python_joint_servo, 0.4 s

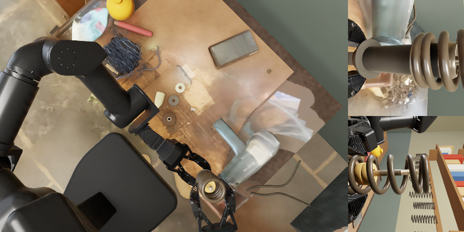R joints 43 -47 -30 -142 -54 6 36, 347 -161 222, 54 84 0, 84 -54 1, 59. L joints 83 157 41 -110 76 -23 10, 348 -162 28, 14 -91 -38, -99 -15 -1, 37. Camera 347 -32 1061, 6 7 -100, 73 -68 0
right.servo_j([0.754, -0.814, -0.532, -2.476, -0.939, 0.105, 0.626])
right.gripper.move(0.059)
left.servo_j([1.453, 2.747, 0.723, -1.913, 1.333, -0.399, 0.180])
left.gripper.move(0.037)

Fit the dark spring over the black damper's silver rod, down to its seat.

right.servo_j([0.741, -0.798, -0.447, -2.422, -0.872, 0.048, 0.646])
right.gripper.move(0.018)
left.servo_j([1.464, 2.741, 0.735, -1.916, 1.330, -0.385, 0.175])
left.gripper.move(0.000)
